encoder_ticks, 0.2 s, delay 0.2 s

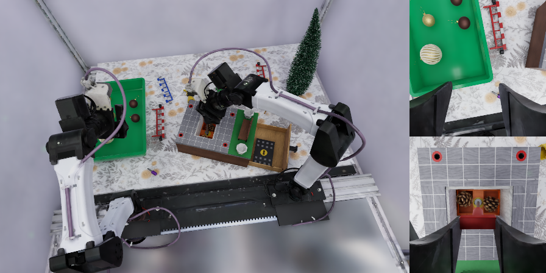R joints 41 95 82 -41 -17 -22, 282 -1 170, 23 60 -77, 94 -35 0, 42. L joints 6 51 65 -57 13 11, 233 303 250, 73 -14 -66, -18 -98 1, 63. Camera -167 44 881, 46 -3 -89, -11 -99 -2
2519,3131,2980,1586,1852,1798,42,2115,2631,2790,1397,2196,2170,63

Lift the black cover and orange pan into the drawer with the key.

2522,3133,2994,1575,1855,1798,0,2115,2631,2790,1397,2196,2170,64
